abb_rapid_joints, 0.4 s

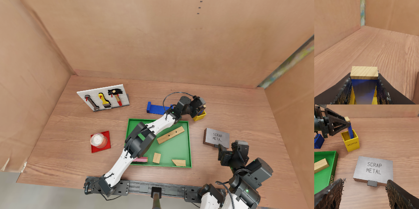R joints -42 38 38 -42 -32 -26, 224 -328 208, 82 -2 -57, -2 -100 0, 57. L joints -41 142 110 17 23 8, 483 -248 139, 41 -88 -26, -91 -42 0, 33. Camera 62 10 881, 48 3 -87, 8 -100 1
T_ROB_R: MoveAbsJ [-41.9,38.3,37.9,-41.8,-32.4,-25.7], vmax, fine, tool0;
T_ROB_R: g_MoveTo 57.4;
T_ROB_L: MoveAbsJ [-41.1,142.0,110.3,16.6,23.5,7.6], vmax, fine, tool0;
T_ROB_L: g_MoveTo 33.2;

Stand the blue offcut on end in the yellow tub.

T_ROB_R: g_MoveTo 58.6;
T_ROB_L: MoveAbsJ [-41.4,144.1,112.7,16.3,22.1,7.9], vmax, fine, tool0;
T_ROB_L: g_MoveTo 0.0;
